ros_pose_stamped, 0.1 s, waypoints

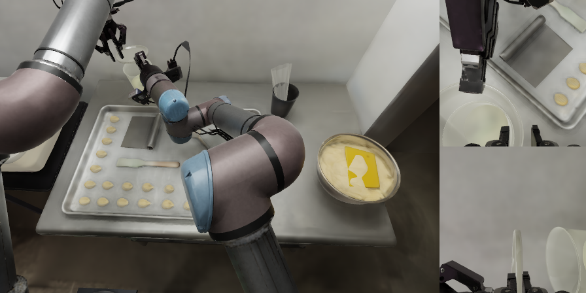R 754 303 220, 81 57 -15, -13 -9 -99, 8. L 767 382 229, -12 -9 -99, -65 76 1, 25. Camera 87 -8 752, 53 3 -85, 4 -100 -1
right_pose: {position: {x: 0.7537, y: 0.3030, z: 0.2203}, orientation: {x: -0.674, y: 0.350, z: -0.301, w: 0.576}}
right_gripper: {position: 0.0080}
left_pose: {position: {x: 0.7672, y: 0.3821, z: 0.2289}, orientation: {x: 0.343, y: -0.936, z: 0.020, w: 0.074}}
left_gripper: {position: 0.0248}

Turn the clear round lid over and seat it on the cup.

right_pose: {position: {x: 0.7537, y: 0.3030, z: 0.2202}, orientation: {x: -0.675, y: 0.350, z: -0.300, w: 0.576}}
right_gripper: {position: 0.0001}
left_pose: {position: {x: 0.7698, y: 0.3835, z: 0.2488}, orientation: {x: 0.341, y: -0.937, z: 0.021, w: 0.076}}
left_gripper: {position: 0.0246}
